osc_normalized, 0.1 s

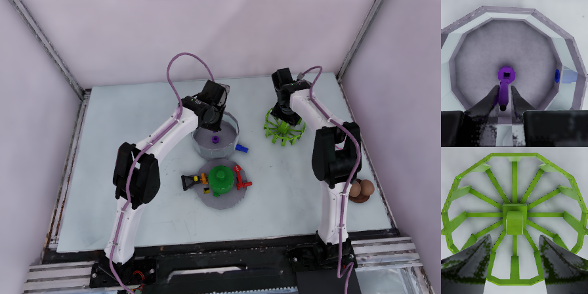R 485 -272 78, 38 -33 -87, -64 -77 0, 49. L 465 0 97, 50 -23 -83, -41 -91 1, 9. Camera -91 5 923, 49 -2 -87, -7 -100 -1

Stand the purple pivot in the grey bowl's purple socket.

[0.000, -0.003, 0.000, 0.000, 0.000, 0.000, -0.20, 0.000, 0.000, 0.000, 0.004, -0.006, 0.000, 1.00]
